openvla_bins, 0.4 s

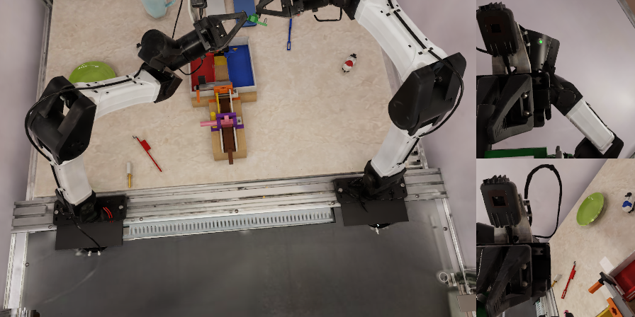R 54 -342 721, -96 14 22, 16 -34 92, 12. L 6 -301 683, 88 -38 -29, -16 34 -93, 10. Camera 912, 0 -28 -96

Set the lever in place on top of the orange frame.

128 130 128 126 128 127 0 128 128 127 129 129 129 57
